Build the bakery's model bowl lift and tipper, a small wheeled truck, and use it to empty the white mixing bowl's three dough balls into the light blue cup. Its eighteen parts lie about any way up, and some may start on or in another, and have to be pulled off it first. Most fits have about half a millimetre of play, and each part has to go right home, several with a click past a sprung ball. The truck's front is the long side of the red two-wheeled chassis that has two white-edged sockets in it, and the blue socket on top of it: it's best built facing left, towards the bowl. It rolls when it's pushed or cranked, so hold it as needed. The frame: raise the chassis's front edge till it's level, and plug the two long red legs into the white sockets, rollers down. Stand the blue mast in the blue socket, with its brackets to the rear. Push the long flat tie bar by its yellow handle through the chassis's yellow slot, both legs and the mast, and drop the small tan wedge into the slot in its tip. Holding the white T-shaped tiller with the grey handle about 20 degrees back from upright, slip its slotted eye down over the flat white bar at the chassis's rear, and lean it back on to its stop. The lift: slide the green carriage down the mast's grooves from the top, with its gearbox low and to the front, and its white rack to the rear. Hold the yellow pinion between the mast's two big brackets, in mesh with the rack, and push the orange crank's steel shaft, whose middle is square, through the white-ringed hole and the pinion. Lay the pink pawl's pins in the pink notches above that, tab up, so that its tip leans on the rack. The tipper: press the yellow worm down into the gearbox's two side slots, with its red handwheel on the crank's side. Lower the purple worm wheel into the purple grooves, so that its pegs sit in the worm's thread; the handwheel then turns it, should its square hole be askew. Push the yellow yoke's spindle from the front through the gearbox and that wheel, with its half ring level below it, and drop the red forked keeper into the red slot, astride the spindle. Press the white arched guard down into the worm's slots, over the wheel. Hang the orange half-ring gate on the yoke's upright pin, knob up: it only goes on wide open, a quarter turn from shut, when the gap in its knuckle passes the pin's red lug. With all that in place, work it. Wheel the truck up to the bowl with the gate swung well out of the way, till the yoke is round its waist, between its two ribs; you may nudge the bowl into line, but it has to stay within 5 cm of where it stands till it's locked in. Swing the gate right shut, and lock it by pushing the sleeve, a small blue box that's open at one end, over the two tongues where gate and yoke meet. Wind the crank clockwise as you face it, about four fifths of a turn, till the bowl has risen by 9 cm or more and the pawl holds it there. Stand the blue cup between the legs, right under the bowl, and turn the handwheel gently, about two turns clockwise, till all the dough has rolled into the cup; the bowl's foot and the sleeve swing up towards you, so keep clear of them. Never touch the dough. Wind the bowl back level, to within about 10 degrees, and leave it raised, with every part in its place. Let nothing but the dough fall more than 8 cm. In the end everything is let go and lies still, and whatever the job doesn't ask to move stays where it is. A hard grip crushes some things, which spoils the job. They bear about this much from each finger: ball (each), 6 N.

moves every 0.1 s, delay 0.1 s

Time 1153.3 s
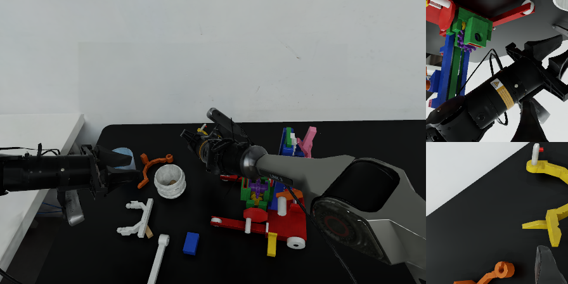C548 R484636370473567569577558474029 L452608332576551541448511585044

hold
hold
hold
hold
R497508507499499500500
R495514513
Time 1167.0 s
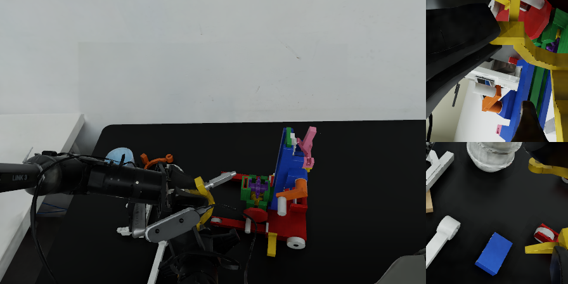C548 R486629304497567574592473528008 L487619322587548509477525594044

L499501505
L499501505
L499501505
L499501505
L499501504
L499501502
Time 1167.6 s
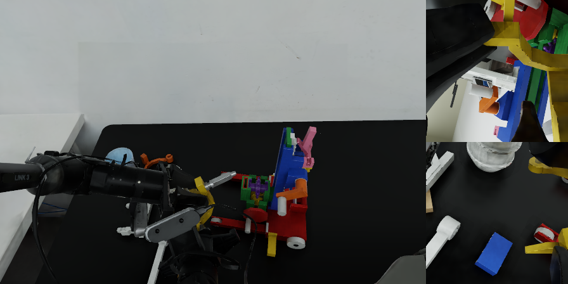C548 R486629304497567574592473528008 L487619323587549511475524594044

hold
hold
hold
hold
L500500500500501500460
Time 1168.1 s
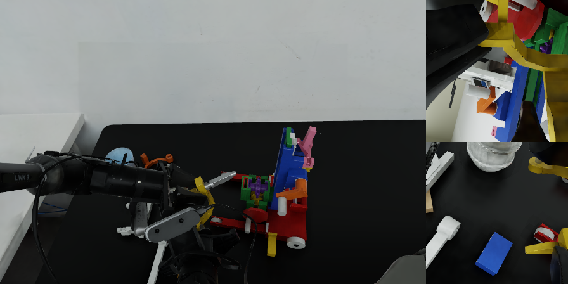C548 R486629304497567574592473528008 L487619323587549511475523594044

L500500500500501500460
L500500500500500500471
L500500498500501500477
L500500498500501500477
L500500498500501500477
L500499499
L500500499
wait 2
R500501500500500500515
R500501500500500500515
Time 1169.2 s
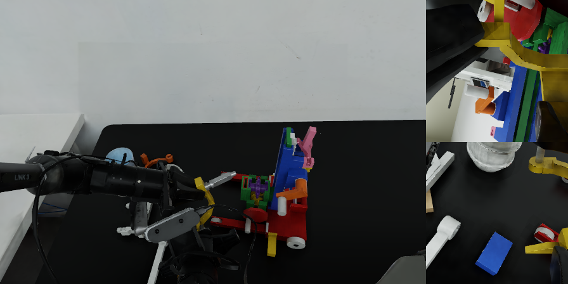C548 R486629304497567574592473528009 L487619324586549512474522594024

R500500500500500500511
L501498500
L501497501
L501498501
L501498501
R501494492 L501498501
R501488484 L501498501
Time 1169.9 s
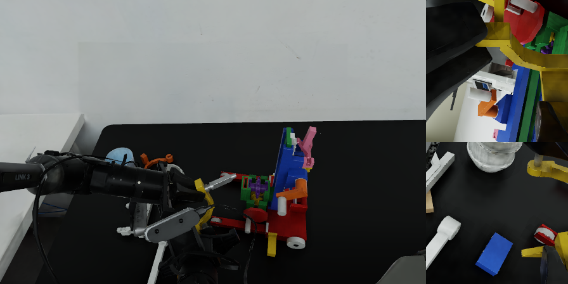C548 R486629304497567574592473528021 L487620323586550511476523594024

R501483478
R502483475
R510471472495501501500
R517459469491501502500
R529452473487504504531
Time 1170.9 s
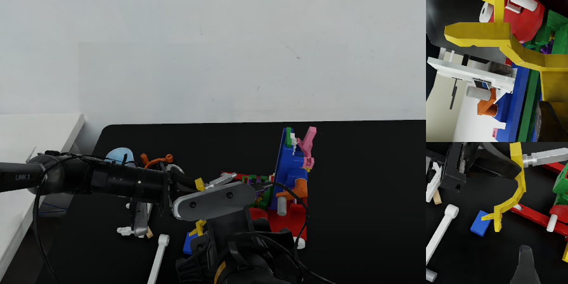C548 R501598290493578563598492520051 L487620323586549511475523594024

R532496507494512506500
R531499508495514507500
R533499510496516508500
R538500514496520510500
R538501515496521510500
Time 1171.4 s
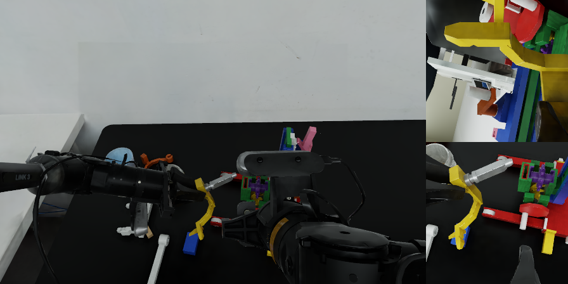C548 R515593295497580559600504499051 L487620323586549511475523594024

R537503514497521510500
R536505513497521510500
R535507512498522510500
R533508512498522510500
R532509511498522510500
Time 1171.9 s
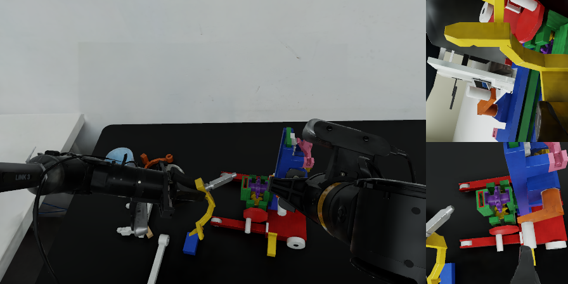C548 R532592302505581558593517469051 L487620323586549511475523594024

R531510511498521510500
R529511510499521510500
R528512510499521510500
R528513509499521510500
R528514508499521510500
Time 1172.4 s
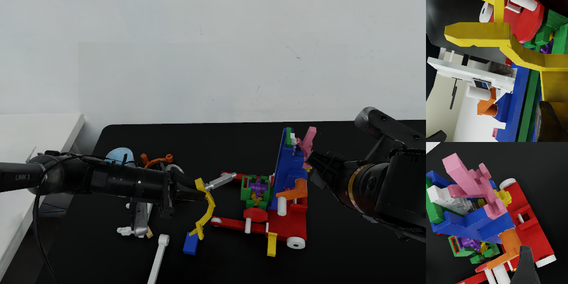C548 R546594308513582555576527441051 L487620323586549511475523594024

R526516507499521510500
R525516507499521510500
R524518506498521510500
R524519505498521510500
R522521504497521510500
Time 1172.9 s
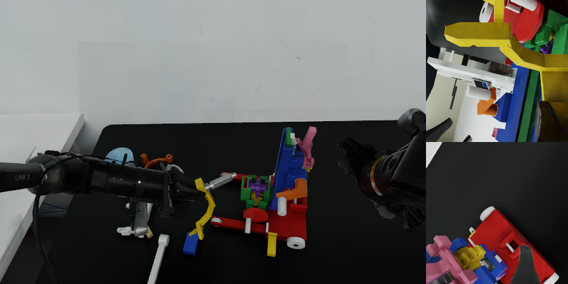C548 R559598312520584550551534421051 L487620323586549511475523594024

R521523504497521510500
R520527505495521510500
R519532505493520510500
R514535505492520511500
R510536505491519512500
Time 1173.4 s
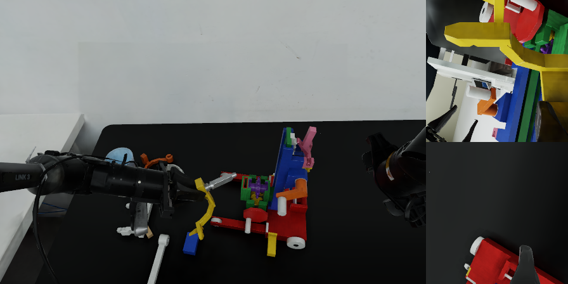C548 R570605314523589539521535409051 L487620323586549511475523594024

R503536506491519513500
R497535508492518514500
R490532512493518516500
R485530514494518516500
R477531517493515518500
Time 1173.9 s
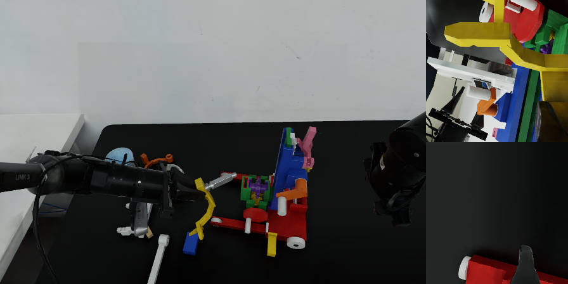C548 R572618316514597522493523403051 L487620323586549511475523594024

R471532520493512519500
R477524515495508515500
R474521516496503514500
R471520518496501515500
R469521520496500515500
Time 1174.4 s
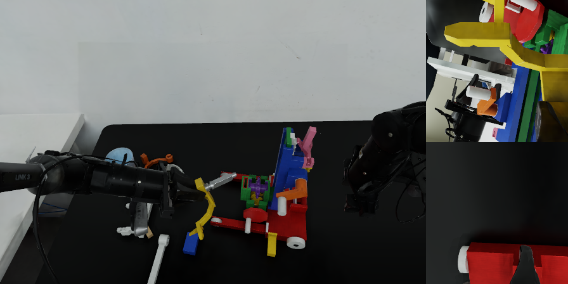C548 R564627322497599512478511403051 L487620323586549511475523594024

R471519517497499514500
R475515514498499512500
R479512512499499509500
R483510511500500508500
R486509510500500506500
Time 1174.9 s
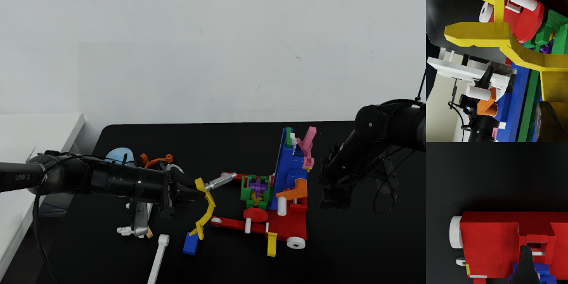C548 R554633327482598507479503402051 L487620323586549511475523594024

R487508509500500506500
R488508508500500505500
R489508507500500505500
R489507507500500505500
R490507507500500504500
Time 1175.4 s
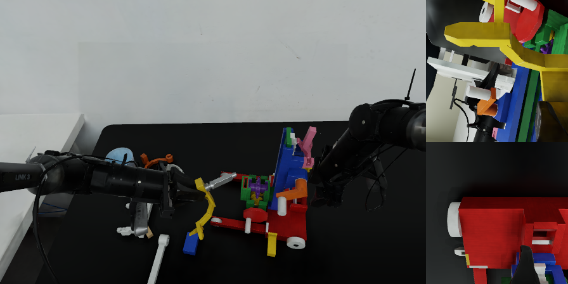C548 R550634329476597506480501402051 L487620323586549511475523594024

R492506506500501503500
R495505504
R496504503
R496504503
R496504503
R497504502
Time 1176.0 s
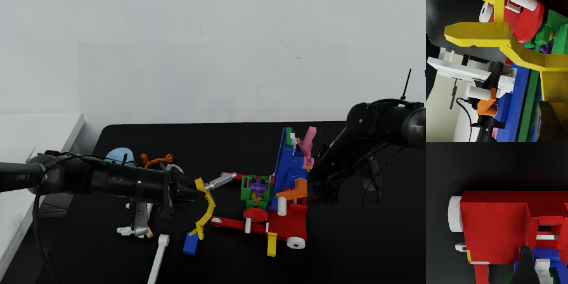C548 R549635330474596506480500402051 L487620323586549511475523594024

R497503502
R498502502
hold
hold
hold
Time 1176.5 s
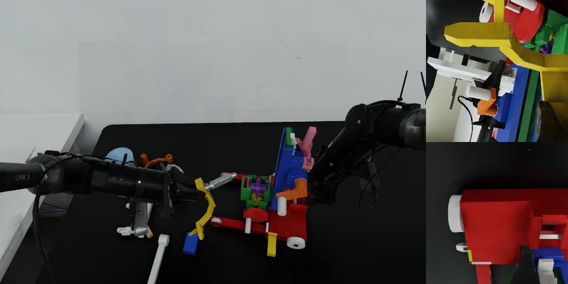C548 R548636331473596506479500402051 L487620323586549511475523594024

hold
R498511500
R495519501
R494524501
R495521498
R496518497
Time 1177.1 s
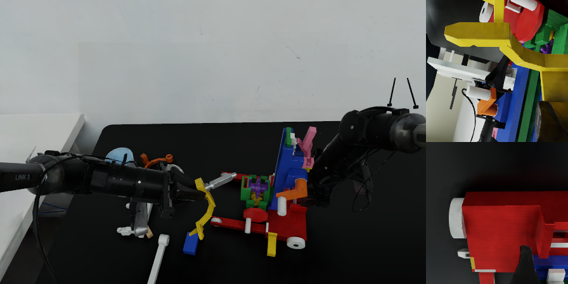C548 R547641333473596507479501402051 L487620323586549511475523594024

R497515497
R497513497
R497512496
R497511496
R498509495
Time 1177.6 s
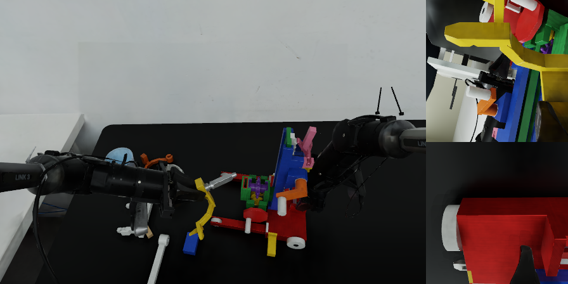C548 R546646333473596507479501402051 L487620323586549511475523594024

R499509496
R499509496
R499507496
R499505495
R499503495
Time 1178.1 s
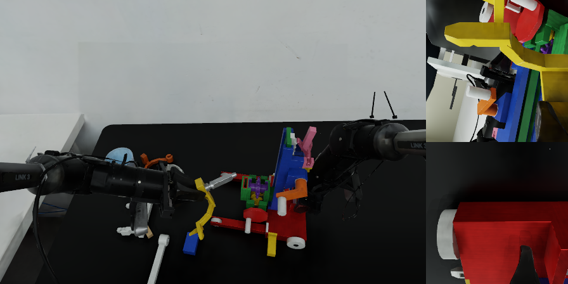C548 R545648333473596507479501402051 L487620323586549511475523594024

R500503495
R500503495
R500503495
R500502496
R500501497
hold
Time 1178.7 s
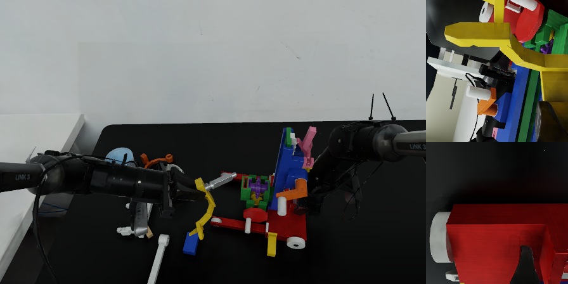C548 R545649332473596506479501402051 L487620323586549511475523594024

hold
hold
hold
R500500500501500500460
R500500500501499500460
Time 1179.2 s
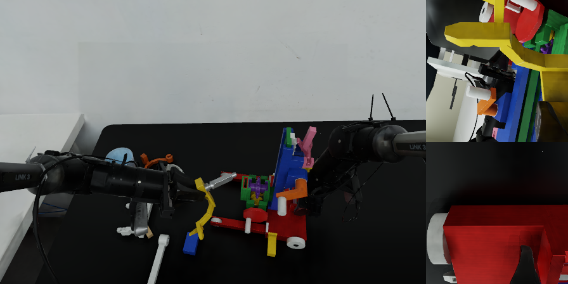C548 R545649332473596506479500402044 L487620323586549511475523594024

R500499501501499500463
R500499500500499500465
R500499500500499500465
R500499500500499500465
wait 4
L504498506505504501490
L509496512510508503490
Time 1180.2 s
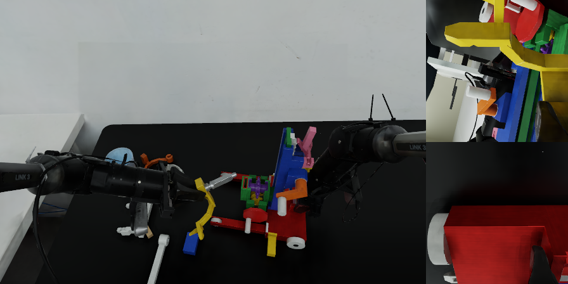C548 R545649332473596506479501402036 L487619324586549511475522594024

L507498519514511505490
L503505520514512507490
L496512522514511509490
L492516523514511510490
L488521524513511511490
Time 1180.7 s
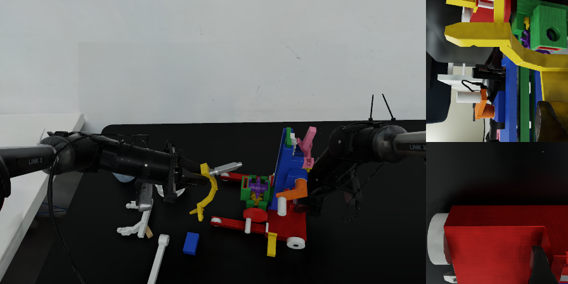C548 R545649332473596506479501402036 L489617332585552510488501599024

L485525526513511511490
L483533525512511512490
L481539524511511513490
L485532516507508510490
L489534511504506509490
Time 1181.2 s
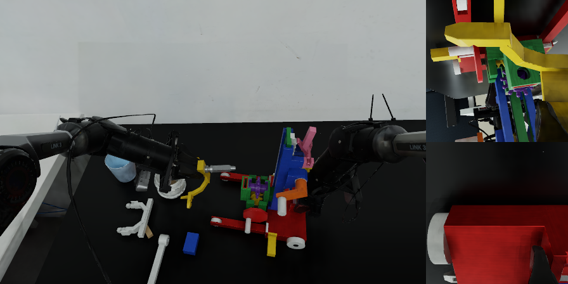C548 R545649332473596506480501402036 L486625342579561506507482598024

L492535507502505508490
L494536507501504507490
L494533506501503507490
L496526504500502506490
L501518502500501504490
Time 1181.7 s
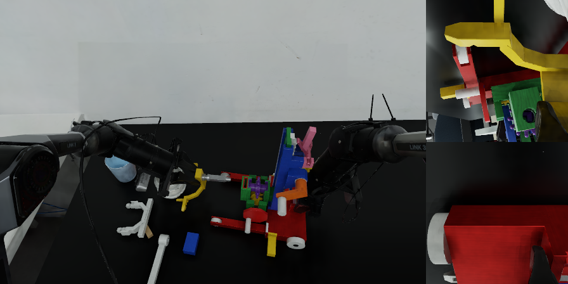C548 R545649332473596506480501402036 L484635344574567502515481597024

L505512501
L507509500
L504508501
L504508501
L505507502
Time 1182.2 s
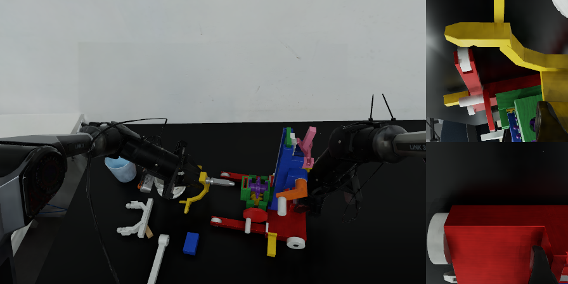C548 R545649332473596506480501402036 L486637343573568501518480596024

L506507501
L506507501
L503507502
L500507502
L499507502
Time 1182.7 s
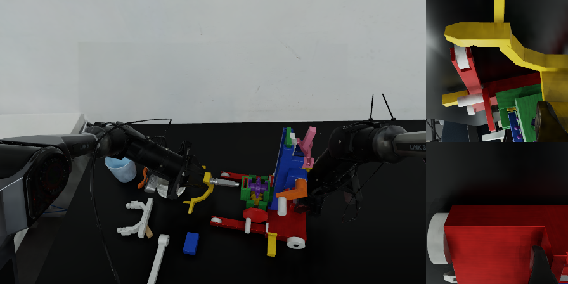C548 R545649332473596506480501402036 L489637343573568501518480596024

L498507502
L498507502
L498507502
L499506501
L499505500
L500504499
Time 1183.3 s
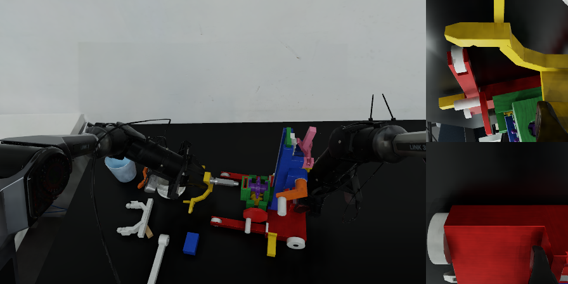C548 R545649332473596506480501402036 L489638344572569502517480597024

L500502499
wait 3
L503500498
L505499498
L506499498500501500490
L504498499
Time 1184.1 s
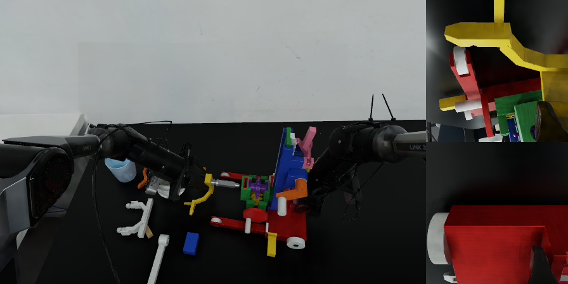C548 R545649332473596506480501402036 L490639343572569501517481597024

L501498501
L500498502
L500498502
L500498502
L500498502
L500498501
L500498501
L500498501
L500498501
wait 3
L501499500
L502499500
L503499500
L504499500
L505499499
L505499499
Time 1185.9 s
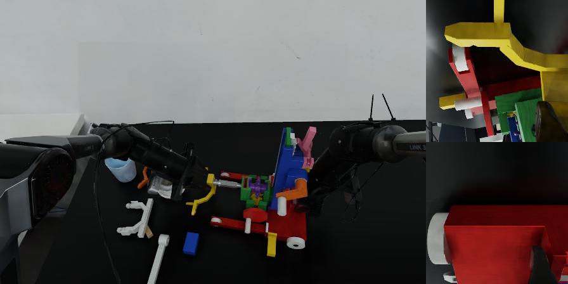C548 R545649332473596506480501402036 L491639343572569501517481597024

L507499499
L508499500
L507499500
L507499501
L508499501
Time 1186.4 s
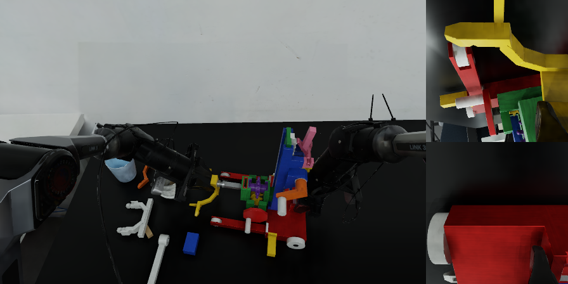C548 R545649332473596506480501402036 L493639342572569500518481597024

L506499501
L507499500
L508499500
L508499499
L509499499
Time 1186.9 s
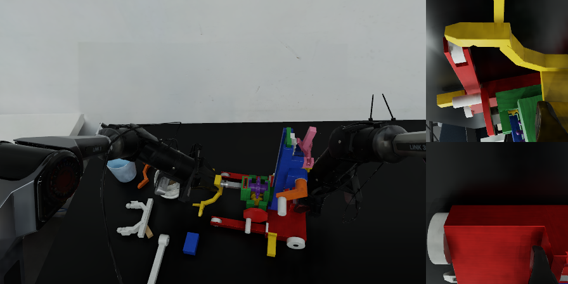C548 R545649332473596506480501402036 L495639342572570500518481597024

L509498499
L508498500
L508498500
L509498500
L508499499
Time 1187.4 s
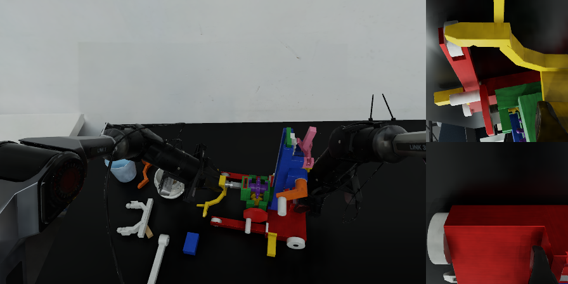C548 R545649332473596506480501402036 L498639341572570500518481597024

L508499499
L509499499
L508499499
L509499499
L510499499
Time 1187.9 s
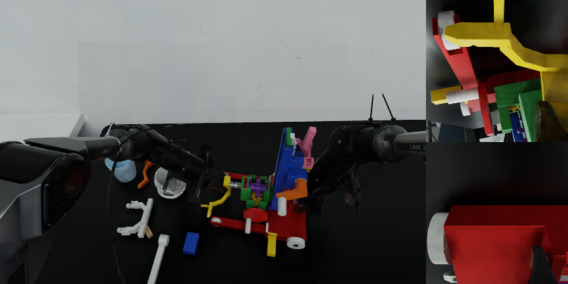C548 R545649332473596506480501402036 L501639341572570501517481597024

L509499499
L509499499
L509499499
L508499499
L509499499
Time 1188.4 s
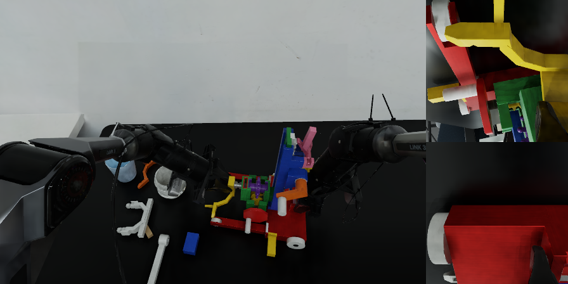C548 R545649332473596506480501402036 L504638340572570501517481597024

L510499498
L510499498
R498500500 L510499497499500498490
R497500501501500501490 L509498496
R496499501 L510498495499501498490
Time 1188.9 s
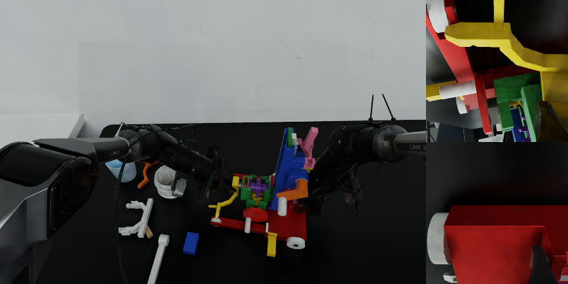C548 R545649332473596506480501402036 L506638340572570501517481597024

R496499501 L511498494499502498490
R495499500 L512497493499503498490
R494499500 L514496491499503497490
R493498501 L515495490498503497490
R491498501501500501490 L515495489498503497490
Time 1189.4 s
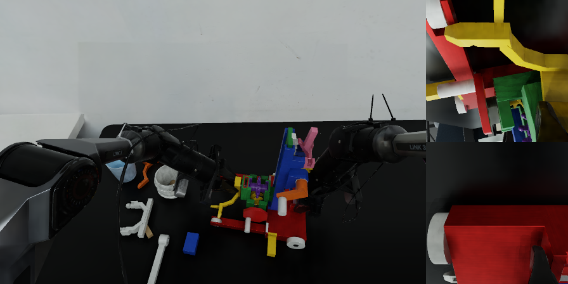C548 R545649332473596506480501402036 L507638340572570501517480597024

R491498501 L515495488498504497490
R490497501502500502490 L517494487498504497490
R490497501 L517494487498504497490
R490497500 L516494487498504497490
R490497501 L516494487498504497490
R490498500 L516495487498504497490
R492498500 L514495489498504497490
R493498500501500501490 L512496491498503498490
R495499500 L511496492498503498490
R497499500 L509497494499502498490
R500500499500500500490 L506498495
R501501499 L505498496499501498490
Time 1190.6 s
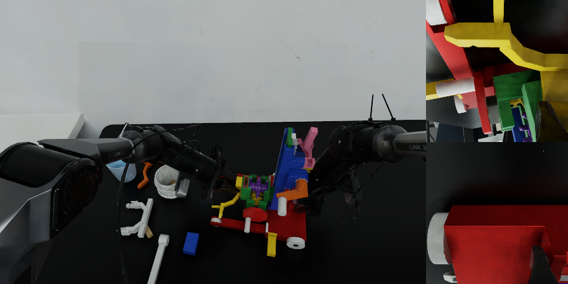C548 R545649332473596506480501402036 L508638340572570501517480597024

L506498496
L506498496
L506498496
L506498496
L506498496
L505498496
L505498496
L505498496
L504499497
L504499497
L503498497
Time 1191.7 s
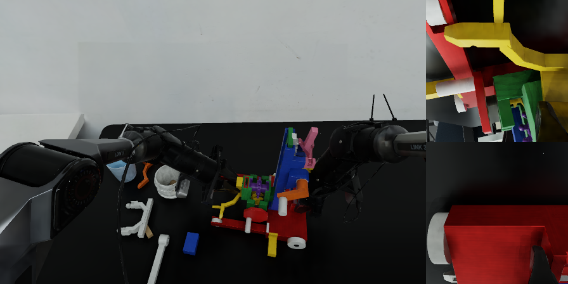C548 R546649332473596506480501402036 L508638340572569501517481597024

L503498497
L503499497
R500500499500500500519 L501499499500500500519
R501500499500500500519 L499500500500500500519
R501501499500500500516 L499500500500500500515
R504503497498502500500 L493503504
R507494495497503499500 L485497503
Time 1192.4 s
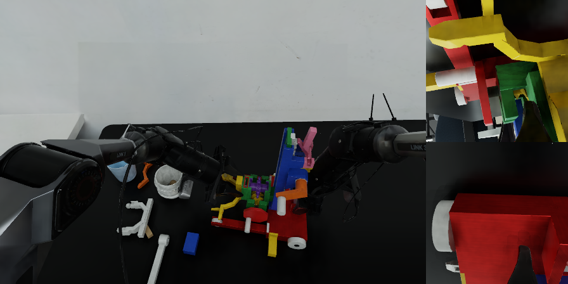C548 R544649333472596508483503402053 L510637339574567500517482597041

R510484494497503499500 L478490503
R512476493496504499500 L471485503
R514474492495504499500 L466483503502499503500
R524477502497498497500 L465483501505501508500
R532479512501491496500 L466481499509504512500
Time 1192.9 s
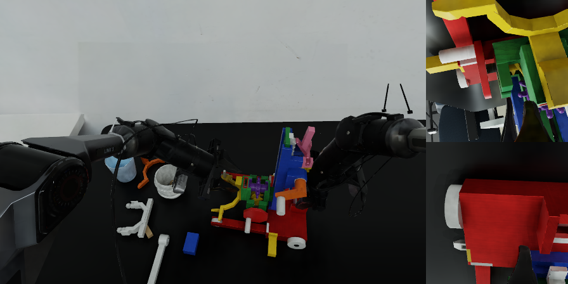C548 R545641333471595510483505402053 L507630338576565500518480596041

R533485514501490496500 L471484498510504512500
R537490515502487495472 L473487498512505514505
R540493517502485494472 L474489498513505516505
R534498512500488494485 L477495500511503514500
R536502512500488493500 L478496502512503515500
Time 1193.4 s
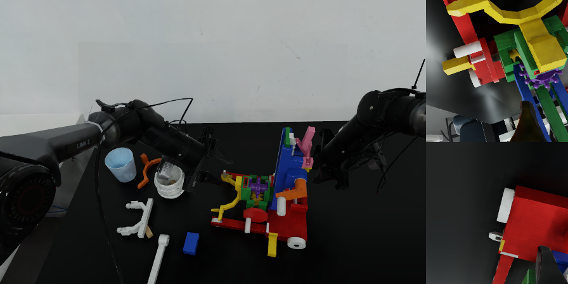C548 R555632342472595514502515401027 L501620336568573502530469590045

R539505513500486493500 L478497504514503516500
R535506509499489494500 L479500507512502514500
R539507510499488494500 L479498509514502514500
R542508511499486493500 L479496512516502515500
R536509508498489494500 L481496512515501513500
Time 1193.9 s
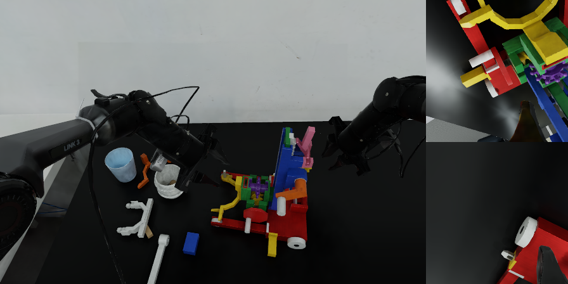C548 R565631349475596516523522405026 L499616333558581506543463583045

R539510508499488494500 L482495514516501513500
R542510508499486493500 L482493516518502513500
R538510506499488494500 L483495516516501511500
R541511506499488493500 L484492517517502511500
R544512506499486493500 L484490518519502512500
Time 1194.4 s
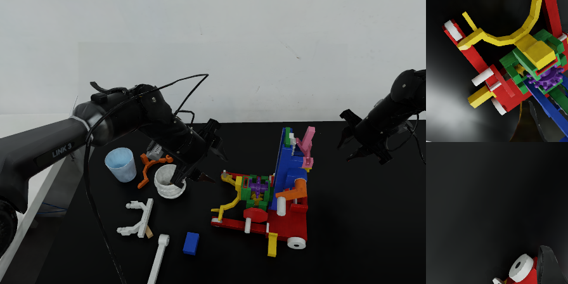C548 R577631356479596518545526414026 L498612333549586516554456572045

R539512503498489494500 L485491517517501511500
R542512502498488494500 L486488519518502511500
R545513502498486493500 L487487520519503511500
R540512501497489494500 L488488520518502509500
R543513500497488493500 L490483521520502508500
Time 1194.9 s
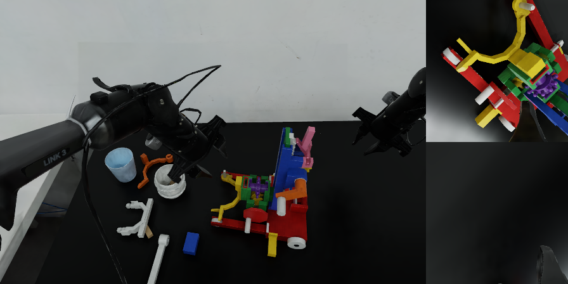C548 R589633361482597519564526428026 L497609334540588526565452560045

R546514499497487493500 L492480522521503509500
R541513497497489494500 L492482521519502508500
R545514495497488494500 L493480521520503508500
R547515495497487493500 L495476522522504507500
R542514494497489494500 L496477521520503506500
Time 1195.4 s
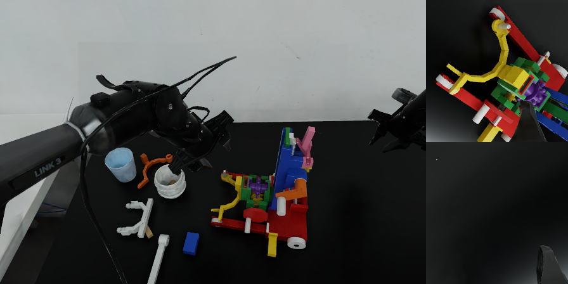C548 R603635363486597519579523443026 L499603336536585538573449546045

R545514492497488493500 L498475521521504506500
R548514491497487493500 L499473520522505506500
R543514491496489494500 L499474520520504505500
R545515488496489494500 L501471519521505504500
R547515487496487493500 L503470518522506504500
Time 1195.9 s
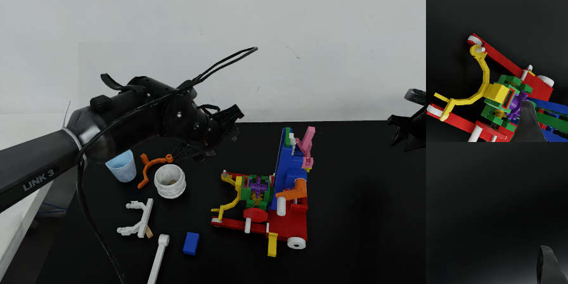C548 R617638364491598520591516462026 L501597337534579551580447529045

R543514486495489494500 L503471517521505504500
R546514484495488494500 L505469516521506504500
R547514482495488494500 L507468515521507504500
R543514482495489494500 L506470514520506503500
R545513480495489494500 L508467513521507502500
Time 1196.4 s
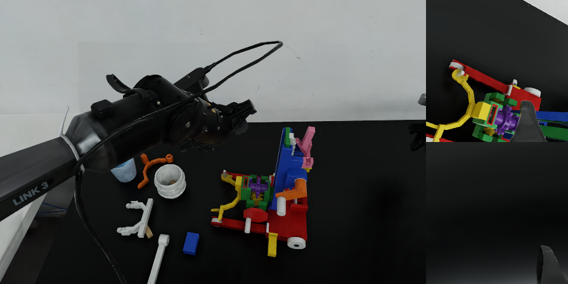C548 R632641363495598520598508483026 L506590338535571561585448511045

R547513478494488493500 L510465512522508502500
R543512478494489494500 L509468510520508502500
R531511480494495497500 L511468508520508502500
R518510483495500499500 L511468507520508502500
R510509486495502501500 L511469506519508502500
